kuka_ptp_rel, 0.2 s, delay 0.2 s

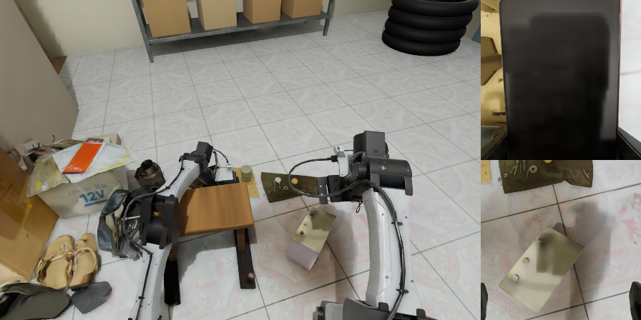R joints -14 76 99 -84 -5 -11, 270 -300 322, 48 -3 -87, -2 -100 2, 98. L joints -16 143 129 -55 14 69, 532 52 62, 26 -33 -91, -97 -9 -24, 66. Camera -120 -25 877, 70 -2 -72, -7 -100 -4

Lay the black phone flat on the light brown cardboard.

L: PTP_REL {A1 0.00, A2 -0.02, A3 -0.12, A4 0.09, A5 0.00, A6 0.03}
L: GRIP(59.7)
